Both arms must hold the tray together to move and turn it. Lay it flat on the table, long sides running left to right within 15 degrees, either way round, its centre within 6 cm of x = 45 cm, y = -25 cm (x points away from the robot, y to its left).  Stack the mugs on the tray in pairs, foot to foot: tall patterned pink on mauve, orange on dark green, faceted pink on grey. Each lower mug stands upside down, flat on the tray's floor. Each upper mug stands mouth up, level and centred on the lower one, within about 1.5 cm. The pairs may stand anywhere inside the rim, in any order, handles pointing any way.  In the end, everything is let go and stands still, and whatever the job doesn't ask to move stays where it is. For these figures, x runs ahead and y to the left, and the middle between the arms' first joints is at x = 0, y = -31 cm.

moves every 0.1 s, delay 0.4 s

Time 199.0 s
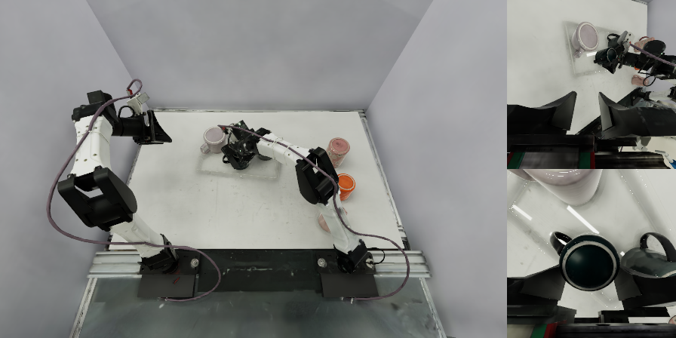C559 R479706388466585541577500564084 L415658378557565550581447476046

R500500498
R500500498
R500500498
hold
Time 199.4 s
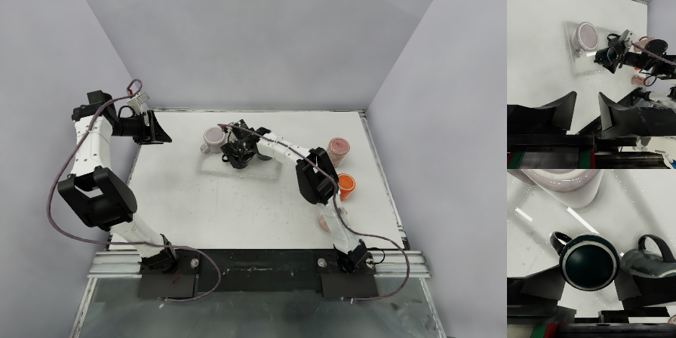C559 R479705389465584541577500564084 L415658378557565550581447476046

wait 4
R500502499
R500504499
R500506499
R501507499
R501507499500500500514
R501507499
R501507499
R501508498
R502509497
R503509497
R505508495
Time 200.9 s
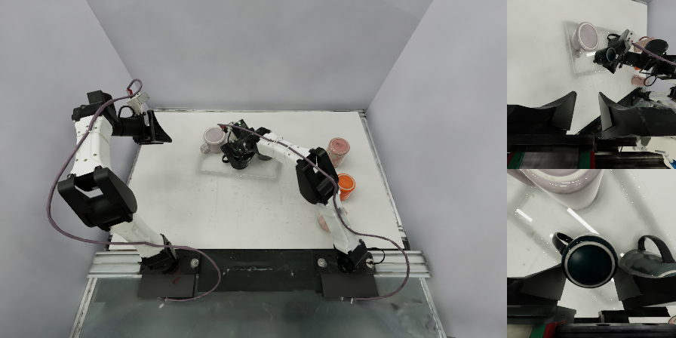C559 R478705389465583542577500564084 L415658378557565550581447476046

R507507492
R508504490497500498500
R510502488497500497500
R508492490
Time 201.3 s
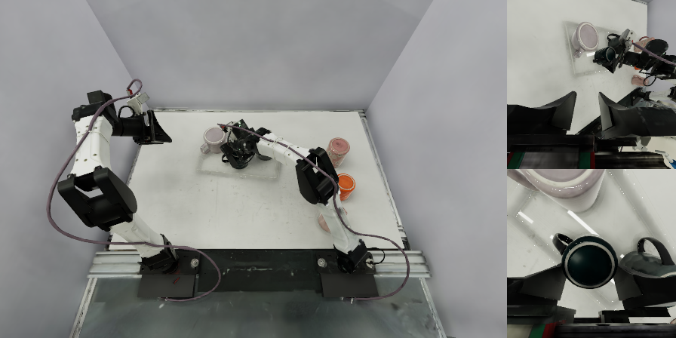C559 R478705390463582543577500564085 L415658378557565550581447476046

R507484491
R505481494
R505483495
R505488494
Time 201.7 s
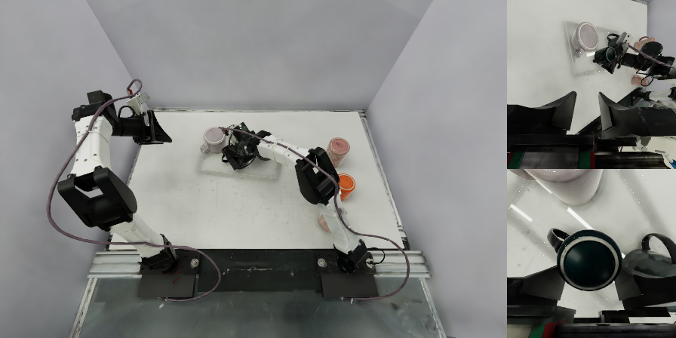C559 R480709388465584541577500564085 L415658378557565550581447476046

R506493494
R506495494
R506494494
R505494494
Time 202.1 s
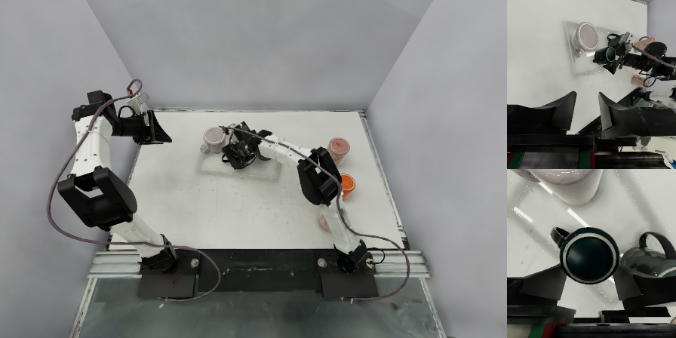C559 R480706388464583543577500564085 L415658378557565550581447476046

R504495495
R503498496
R502501498
R501503499
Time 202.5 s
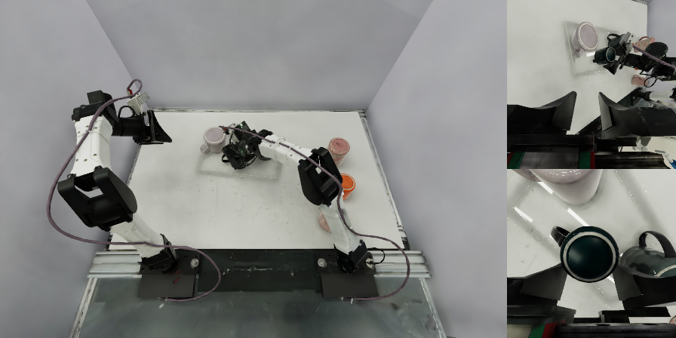C559 R480705387464583542577500564085 L415658378557565550581447476046

R501503500
R500502500
R499502501
R499502501
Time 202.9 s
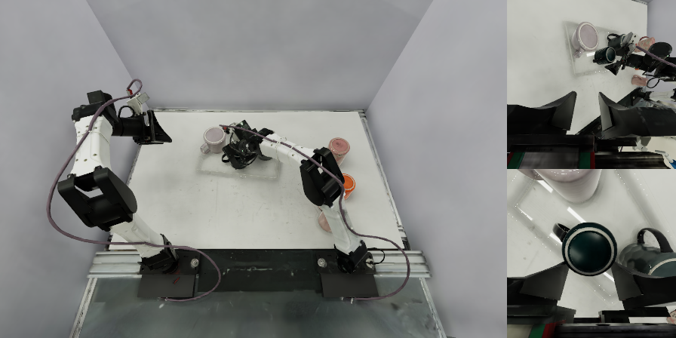C559 R481704386465584541577500564085 L415658378557565550581447476046

R500502501
R500502501
R499502501
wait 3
R501497499
R502492497
R505484494
R507476491
R511466488
R512458486
R520459481501502501500
R528465475501503501500
R532475474500504500500
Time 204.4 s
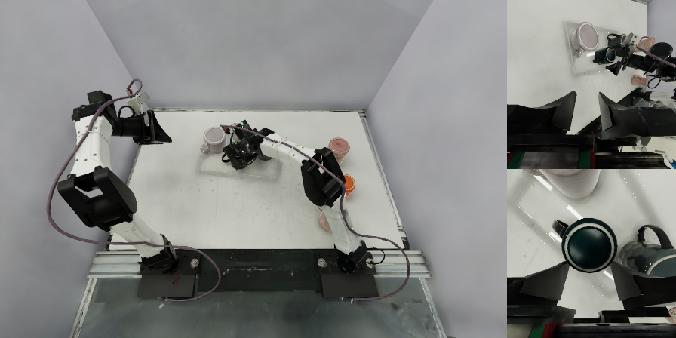C559 R482701385466585541577500564085 L415658378557565550581447476046

R534481474500505500500
R534484478501506501500
R539488477501507501500
R530488486502506502500
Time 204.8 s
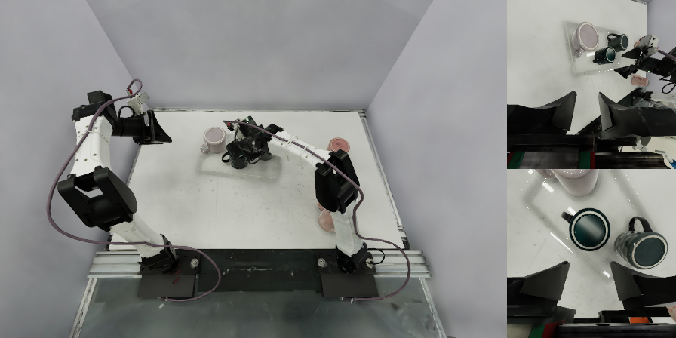C559 R489690378465584542577500564085 L415658378557565550581447476046

R528486488503506503500
R528486488504506504500
R535490481503506503500
R529490486502505503500
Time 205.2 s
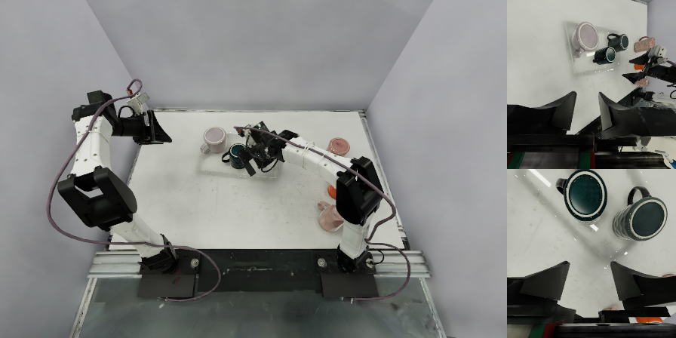C559 R500688368468585541578499562085 L415658378557565550581447476046

R527488488503505503500
R527490487503505503500
R534495479501505502500
R528495483501504502500
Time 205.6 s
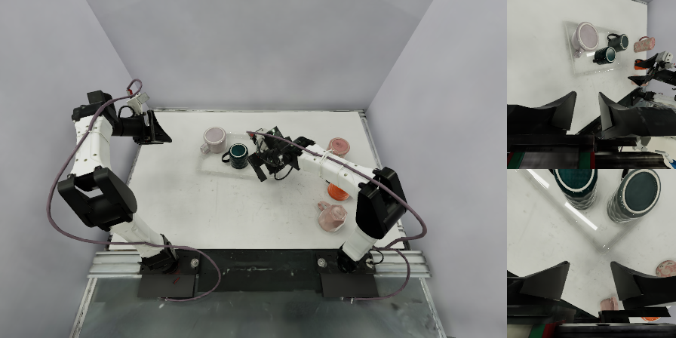C559 R510685361468584543580499560085 L415658378557565550581447476046

R528493483501503502500
R530496480500503501500
R537501473499503500500
R531501477
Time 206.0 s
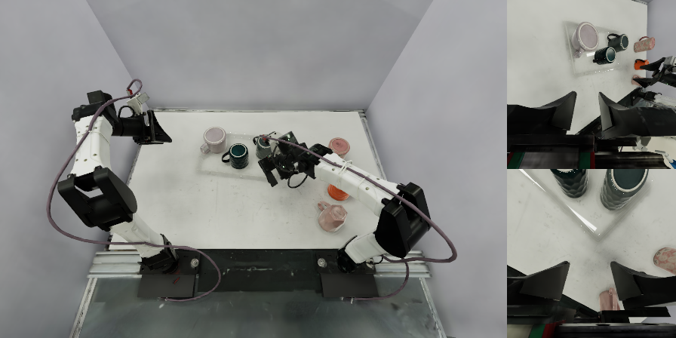C559 R519682356468582547582499557085 L415658378557565550581447476046

R530500477
R530502476498500499500
R536505471496501499500
R531505474496501499500
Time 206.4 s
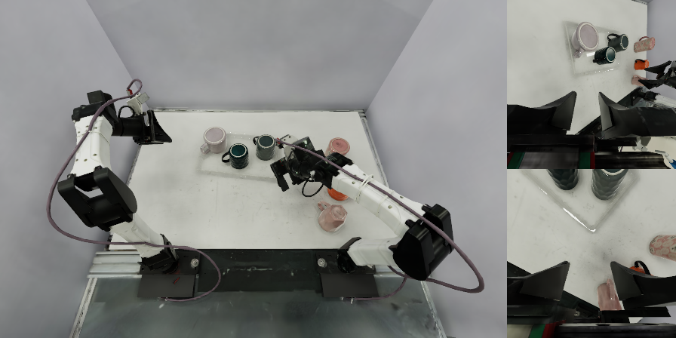C559 R528679350469580551585499553085 L415658378557565550581447476046

R530504473497500499500
R530506472496500499500
R536509467495500498500
R529507473495500498500
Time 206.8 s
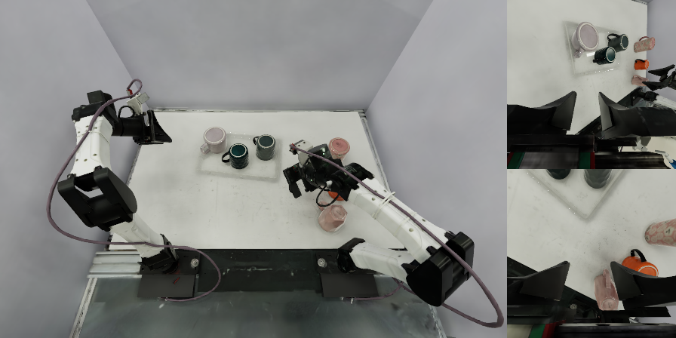C559 R538677343470579553586499551085 L415658378557565550581447476046

R528507472495499499500
R528510470495498499500
R534512466495499499500
R526510470495498499500
